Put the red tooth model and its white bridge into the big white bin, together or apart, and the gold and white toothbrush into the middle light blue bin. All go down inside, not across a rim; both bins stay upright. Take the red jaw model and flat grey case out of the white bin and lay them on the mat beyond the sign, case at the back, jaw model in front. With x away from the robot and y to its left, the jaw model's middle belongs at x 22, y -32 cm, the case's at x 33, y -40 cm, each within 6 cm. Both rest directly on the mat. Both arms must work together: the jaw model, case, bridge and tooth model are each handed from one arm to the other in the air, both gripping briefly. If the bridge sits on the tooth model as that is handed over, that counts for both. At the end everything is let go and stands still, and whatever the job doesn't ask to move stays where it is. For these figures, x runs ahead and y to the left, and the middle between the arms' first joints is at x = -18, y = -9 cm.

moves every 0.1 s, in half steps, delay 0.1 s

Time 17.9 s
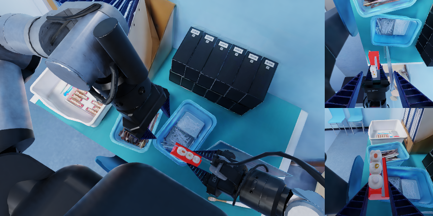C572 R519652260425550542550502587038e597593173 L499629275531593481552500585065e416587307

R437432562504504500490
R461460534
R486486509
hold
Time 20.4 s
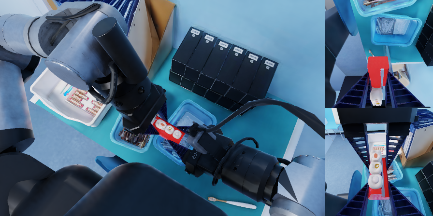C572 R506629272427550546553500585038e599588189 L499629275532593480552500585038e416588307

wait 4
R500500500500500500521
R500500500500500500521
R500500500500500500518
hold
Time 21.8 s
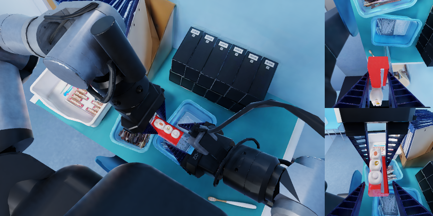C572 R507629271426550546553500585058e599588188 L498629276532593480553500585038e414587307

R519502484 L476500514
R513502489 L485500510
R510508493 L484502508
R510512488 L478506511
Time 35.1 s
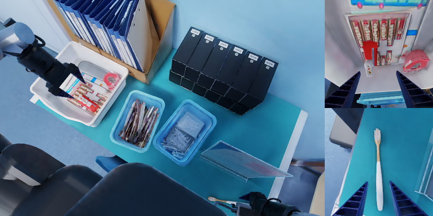C572 R574712219465593506517500599046e595600165 L411694329537591483550496587076e382597287

R498506501 L520488523503492492500
R497506499 L518490518501494493500
R499506498 L518494518502494495500
R500506500 L522498523502494495500
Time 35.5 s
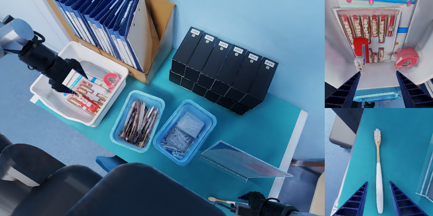C572 R573713219464593506517500599046e595601165 L415692333542590486545493589076e383598288

R497506499 L523500524502494495500
R497506499 L520500523502494495500
R497506499 L519498522502494495500
R498506501 L521498521501494493500
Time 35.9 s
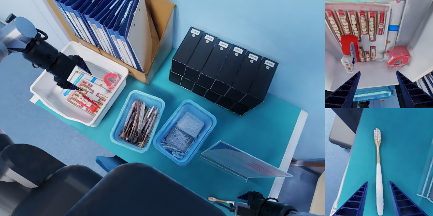C572 R573714219464593506517500599046e595602165 L419692338546588489541490591076e385601289

R498506501 L521500521501494493500
R499504498 L515500517500496496500
R500504500 L511500514501496497500
L511502514501496497500
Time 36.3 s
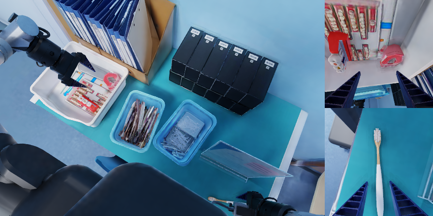C572 R573715219464593506517500599046e595603165 L422692341549587491538488592076e387604291

R497504499 L512502516501496497500
L511502514501496497500
R498502501 L509502514
R500502500 L510502511501496497500
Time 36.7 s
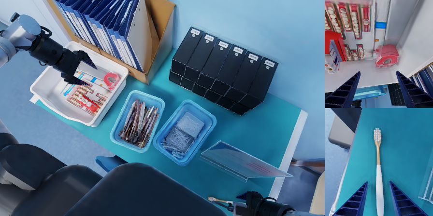C572 R572716219464593506517500599046e595604165 L424693344550586493535487593076e388606292

R500504500 L509500509
L506502508498498496500e508516503
L506502508e508518503
R500502500 L507500510501498497500
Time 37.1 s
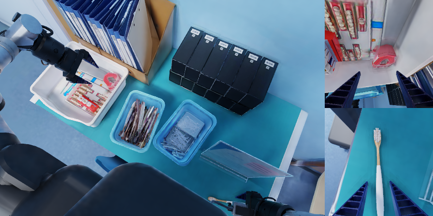C572 R572716219464593506517500599046e595604165 L426693346552585494533486593076e389608293

L509498509
R498502501 L509500509501496497500
L506500508
R500502500 L506502508
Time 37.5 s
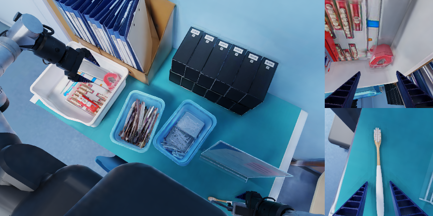C572 R572717219464593506517500599046e595604165 L427693348553585495532485594076e391609293

L506502508
R500502500 L505502506499498498500
L505502506
R498502501 L507502505501498497500
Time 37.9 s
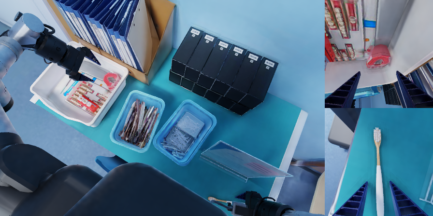C572 R572717219464593506517500598046e595605165 L428694349554584496530485594076e392611294

L504500503
hold
hold
hold
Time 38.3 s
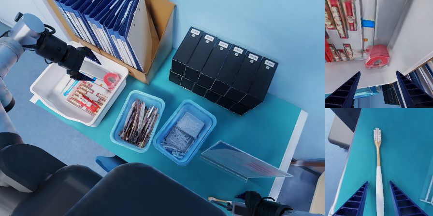C572 R572717219464593506517500599046e595605165 L428694350554584497530484594076e392611294

R500500500500500500460 L506510499
R500500500500500500460 L510522497
R500500500500500500470 L512530497
R500500500500500500489 L505522497
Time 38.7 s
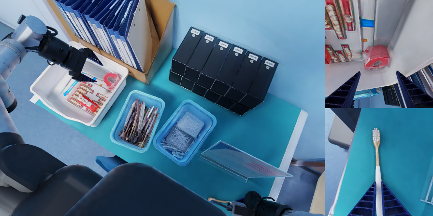C572 R572717219464593506517500599012e595605165 L430697350555584497530484594076e393613294

R500500500500500500490 L507522496500502500500
R500500500500500500490 L508524498
L511526495
L507522496
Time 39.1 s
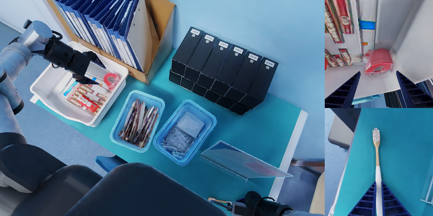C572 R572717219464593506517500599012e595605165 L432701349555583497530484594076e395616295

L506522495
L505520496498502501500
L505518497
L506514499
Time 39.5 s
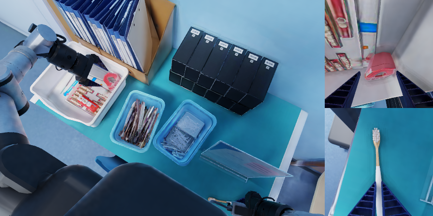C572 R572717219464593506517500599012e595605165 L433705348555583496531484594076e397618295

L504510498
L505506497
L509506496
L507506492
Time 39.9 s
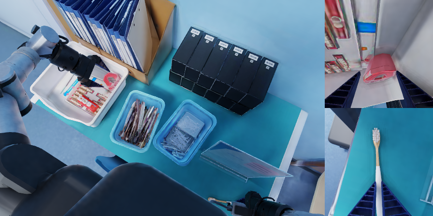C572 R572717219464593506517500599012e595605165 L435707348555583496531484594076e398619295

L507504492
L506504495
L506504495
L506504495
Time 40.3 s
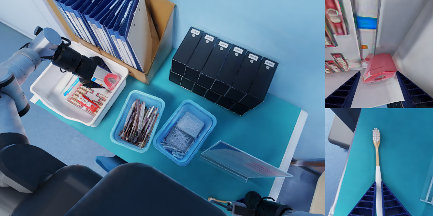C572 R572717219464593506517500599012e595605165 L436707347555583496531484594076e397619294

L506504495
L506504495
L505504496
L504504494
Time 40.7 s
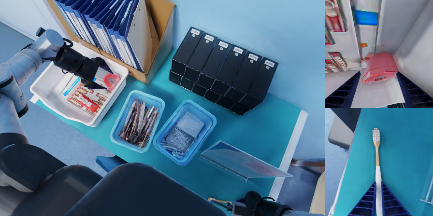C572 R572717219464593506517500599012e595605165 L438708346555583496531484594076e396619294

L505504493
L505504493
L505504496
L499504498
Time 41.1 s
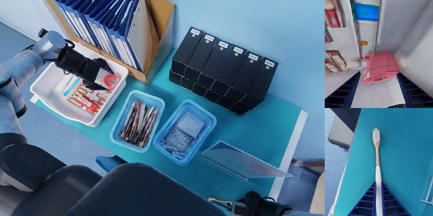C572 R572717219464593506517500599012e595605165 L440708346555583496531484594076e396619293

hold
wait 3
R500488500 L499502498500500500460
R498476501 L501500497500500500460
R499470503 L501500497500500500460
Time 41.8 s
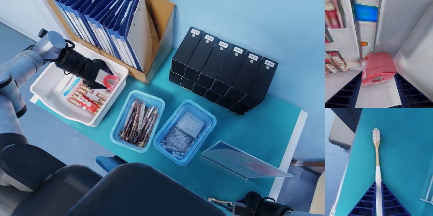C572 R572716218464593506517500598012e595604165 L439709346555584496531484594065e396619293

R499480503 L499500498500500500460
R494480505501500502490 L499500498500500500460
R488476508502500504490
R489472510504500505490
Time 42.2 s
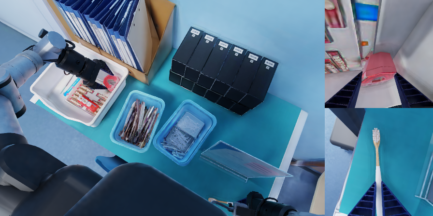C572 R571712219464593506518500598012e595600165 L440709345555584496531484594065e395619293

R488472508
R487474506502500504490
R485474510
R489474510502498504490
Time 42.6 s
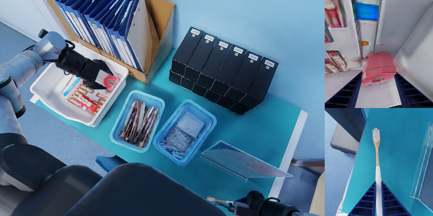C572 R568706221461592508518499598012e595597164 L440709345555583496531484594065e395619293

R492482506
R492484506504500503490
R485480510
R482478509503498505490
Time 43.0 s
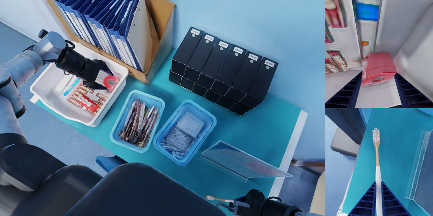C572 R566702222459591510518498598012e595594164 L440709345555583496531484594065e395619293

R481476511503498505490
R486478511504500505490
R483476511504500505490
R484478508503500505490
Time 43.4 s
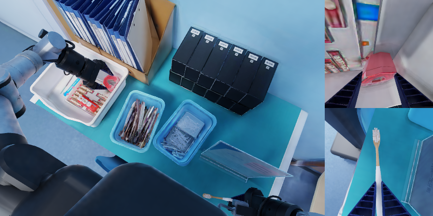C572 R562698224455589512518496598012e595592164 L440709345555584496531484594065e395619293

R485480510
R485482510504498503490
R481480511
R481478511502498504490
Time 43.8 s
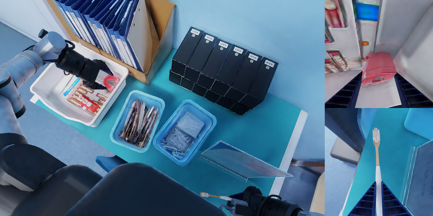C572 R559694226453587513518495598012e595590164 L440709345555584496531484594064e395619293

R482478513503498505490
R482480513504498505490
R481480511
R479478512504498503490
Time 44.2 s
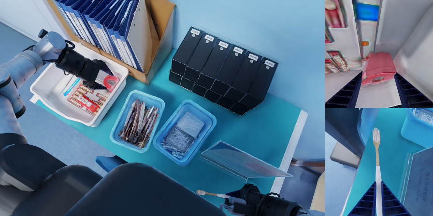C572 R555690228450585514517494598012e595590164 L440709345555584496531484594064e395619293

R483480511504498505490
R484484512
R482484513501498502490
R476482514502496504490
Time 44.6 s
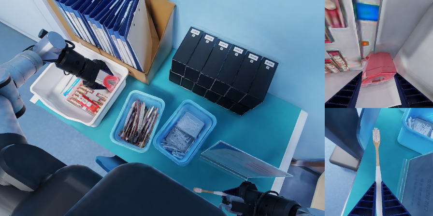C572 R551687231448584515517493598012e595589165 L440709345555584496531484594064e395619293

R478484515
R478484513504498503490
R478482515504498503490
R478482515504498503490
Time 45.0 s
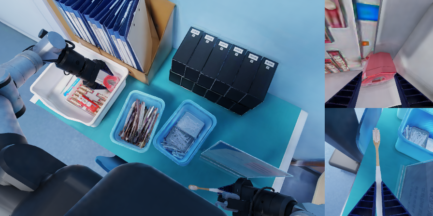C572 R547684233446583516516492598012e596590166 L440709345555584496531484594064e395619293

R479484512
R479488512503496501490 L500498500
R476488514e503524505 L500496500
R477488516503496501490 L500496500
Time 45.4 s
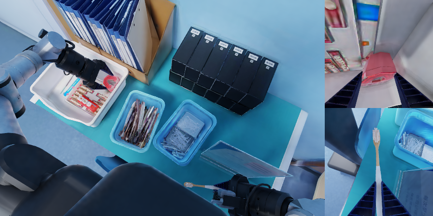C572 R543681236445582516515490598012e596592167 L439709345555584496531484594064e395619293

R476488514 L500494500
R477488516503496501490 L500494500
R474488515 L501494502
R476490514501496502490 L501494502
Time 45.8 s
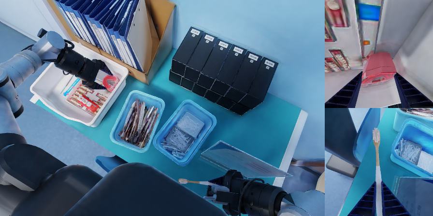C572 R538679240444581516513489599012e597597169 L439708345554584496531484594064e394618293

R478490511 L501492502
R481492511503496501490 L502492499
R478494513 L502490499
R475494512502496499490 L500490500
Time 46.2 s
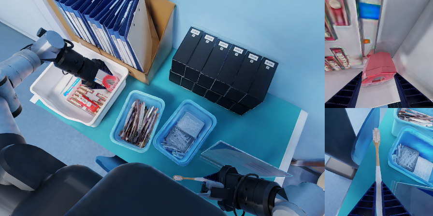C572 R534677242443580516511488599012e597600173 L439707345555584496531484594064e394617293

R476494514 L501488502
R475494512500496500490 L502490499
R473494513500494500490 L502490499
R474494515 L500490500
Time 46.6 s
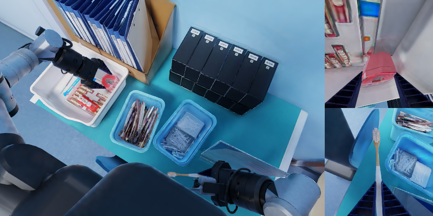C572 R529676246443581515509487599012e597605177 L439705345555584496531484594064e392616292

R479494512502496499490 L501490502
R481496511 L502488499
R478496513502496499490 L501488497
R476496514502494499490 L500486500
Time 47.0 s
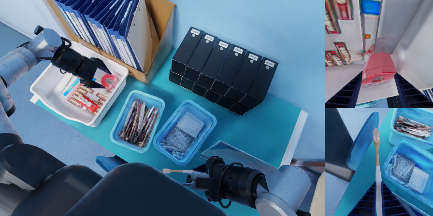C572 R524675249443581515506486599012e597608183 L438704344555584496531484594064e391614292

R476496514502494499490 L500486500500502500490
R477496516502496499490 L500486500
R477496516502496499490 L502486499
R478498515501494497490 L502486499
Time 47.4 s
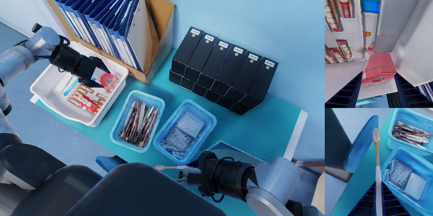C572 R519674252443581514503485599012e596612189 L438701344554584495532484593064e390612292

R481498511 L502488499
R480498514502496499490 L502488499
R479498517502494499490 L502486499500502500490
R479498517501494497490 L500484500
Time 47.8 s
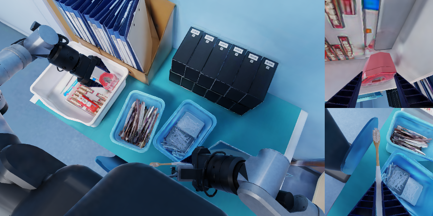C572 R515674255443581513499484599012e595615196 L438699344554584495532485593064e389611292

R479498517501494497490 L502484499
R479498517502494499490 L501484497497502499490
R480500519502494499490 L501484497
R479500517501494497490 L501484502
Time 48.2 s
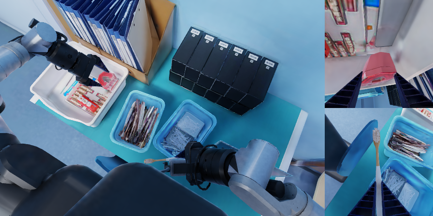C572 R510673259443582512495482598012e593617203 L437696343554584494533486593064e389609292

R482498513 L502486499
R483500515501494497490 L501486497500502500490
R483502520503492496490e491488536 L501486497
R481500520504490498490e491486536 L501484497500504500490
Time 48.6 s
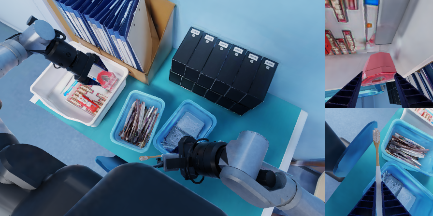C572 R506673262444582510491482598012e590618210 L437694343554584493534486593064e388607291

R481500520504490498490 L501484497
R481502520501492497490 L500484500
R483502520501492497490 L502484499
R481500520503492496490 L501484497
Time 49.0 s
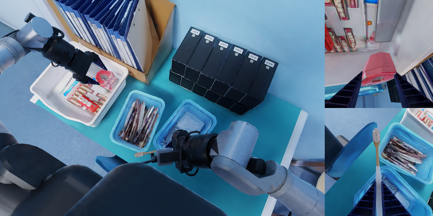C572 R502673267445583508484480597012e587617217 L437691343553584493535486592064e387605291

R485500514503494496490e489484528 L501486497499502498490
R486502516503492496490e489482528 L503486496
R485504520503490496490 L504484498500504500490
R482504522504488498490 L503480496
